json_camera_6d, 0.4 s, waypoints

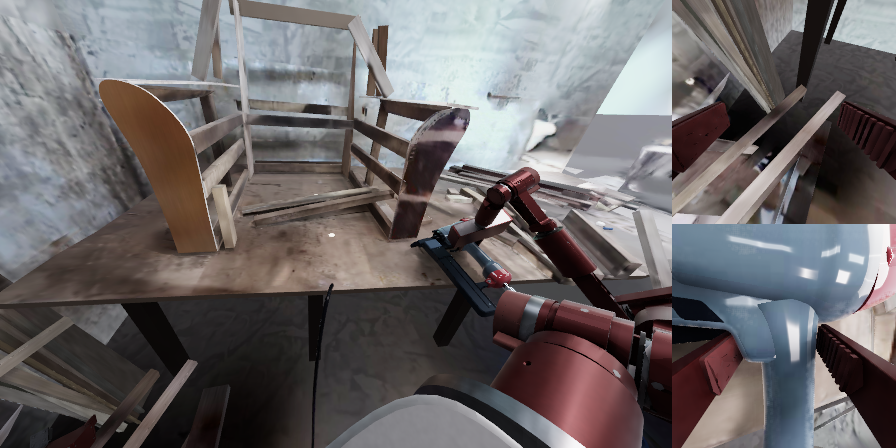R 479 76 780, 26 50 83, 94 -33 -9, 56. L -699 545 556, -47 21 86, 82 -24 51, 92. Base. Head -36 33. Camera 508, 6 -85 -53
{"right": {"position": [0.479, 0.076, 0.780], "rotation": [-0.225, -0.801, 0.555, 0.940, -0.328, -0.092], "gripper": 0.056}, "left": {"position": [-0.699, 0.545, 0.556], "rotation": [-0.315, -0.947, 0.059, 0.823, -0.241, 0.515], "gripper": 0.092}, "base": [0.000, 0.000, 0.000], "head": [-0.627, 0.574]}

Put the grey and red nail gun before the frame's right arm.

{"right": {"position": [0.493, 0.070, 0.796], "rotation": [-0.286, -0.796, 0.534, 0.932, -0.361, -0.040], "gripper": 0.014}, "left": {"position": [-0.699, 0.545, 0.556], "rotation": [-0.314, -0.947, 0.059, 0.823, -0.241, 0.514], "gripper": 0.092}, "base": [0.000, 0.000, 0.000], "head": [-0.626, 0.574]}
